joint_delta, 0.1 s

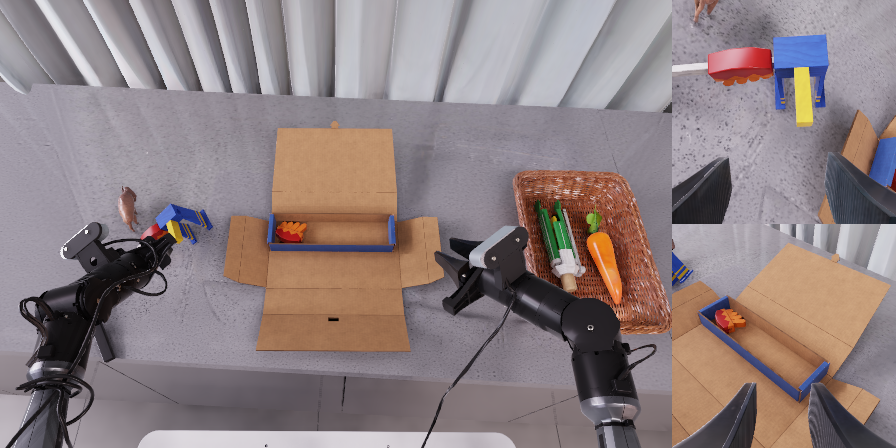R joints -4 66 -55 59 49 -73, 311 -177 216, 66 61 -44, 67 -74 -2, 27. L joints 8 71 -56 -14 41 -26, 332 302 135, 65 -6 -75, 45 -77 45, 49. Camera -3 -10 854, 49 0 -87, 1 -100 0

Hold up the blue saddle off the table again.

R508509490506470502501 L504508496466465519501
